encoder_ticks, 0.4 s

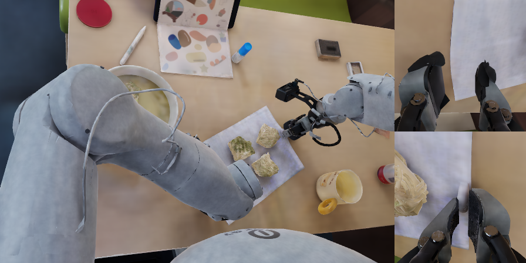R joints -156 54 95 -75 36 -26 30, 372 -395 18, -10 18 -98, 45 -87 -21, 8. L joints 2 -96 31 -97 -124 24 45, 231 -127 48, 15 -27 -95, 44 -84 31, 28. Camera 158 205 836, 24 -35 -90, -9 -94 34
271,2667,3135,1197,2453,1749,2387,8,2065,951,2400,939,642,2319,2557,28

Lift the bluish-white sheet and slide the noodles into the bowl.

271,2667,3135,1197,2453,1749,2387,0,2095,949,2401,961,669,2326,2553,28
